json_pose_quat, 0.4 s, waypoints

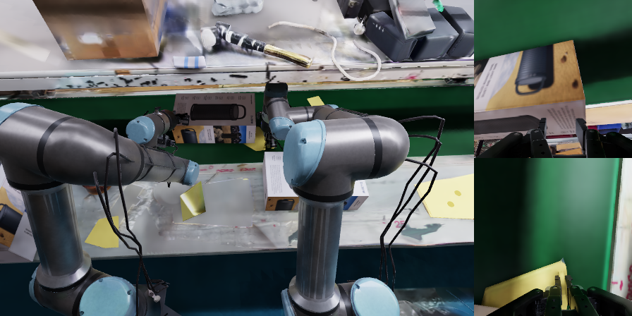R 610 -114 10, -1 0 -100, -98 -17 1, 9. L 673 235 126, 77 -19 -61, 24 97 0, 44. Camera -96 10 972, 56 0 -83, 0 -100 0
{"right": {"position": [0.610, -0.114, 0.010], "rotation": [0.001, 0.766, -0.643, -0.005], "gripper": 0.009}, "left": {"position": [0.673, 0.235, 0.126], "rotation": [0.437, 0.110, 0.891, -0.054], "gripper": 0.044}}

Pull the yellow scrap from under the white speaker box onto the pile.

{"right": {"position": [0.596, -0.103, 0.028], "rotation": [0.001, 0.634, -0.773, -0.005], "gripper": 0.000}, "left": {"position": [0.672, 0.235, 0.124], "rotation": [0.436, 0.111, 0.892, -0.054]}}
